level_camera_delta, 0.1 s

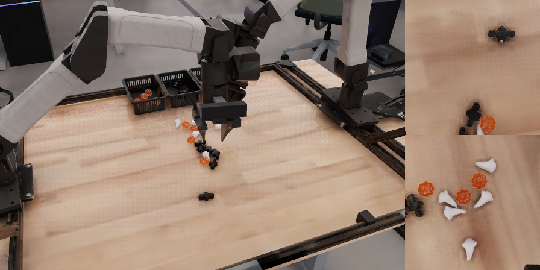R 79 520 880, -40 92 -2, -6 0 100, 33. L 24 519 730, 3 97 -23, -99 -1 -16, 43. Camera 595, 0 57 82, 100 0 0

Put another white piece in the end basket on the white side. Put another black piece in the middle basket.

R483496498499499503502 L502495489499499498501
